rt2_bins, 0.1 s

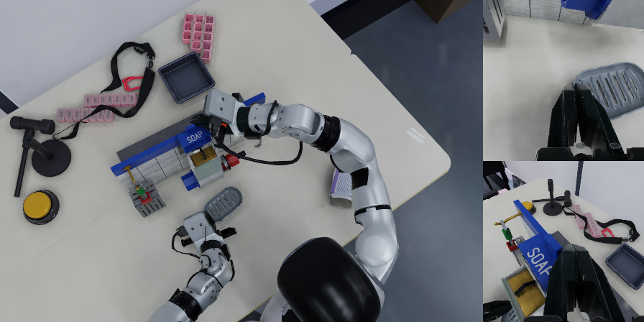R 416 -21 261, 65 63 -43, 70 -71 1, 0. L 294 61 34, 76 -33 -56, -25 -94 23, 2. Camera 80 115 1139, 23 -17 -96, -59 -81 0

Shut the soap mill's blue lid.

0 120 129 130 128 128 133 255 128 128 128 128 128 128 255
